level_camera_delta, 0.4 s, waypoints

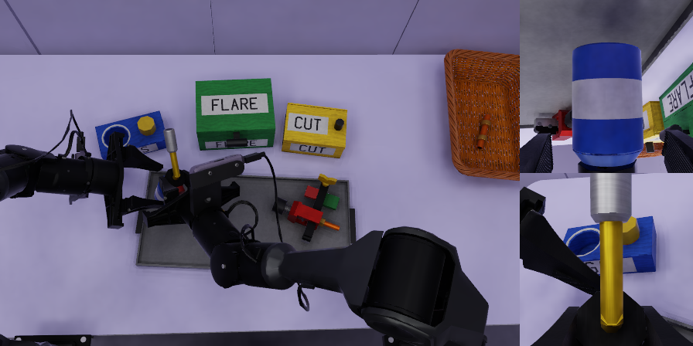R -120 732 296, -53 45 72, 85 30 44, 34. L -159 755 296, 77 62 10, -9 -5 99, 63. Camera 855, 3 92 39, 100 -4 0

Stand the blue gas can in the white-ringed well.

R500500500500500500466 L517520503501501497501
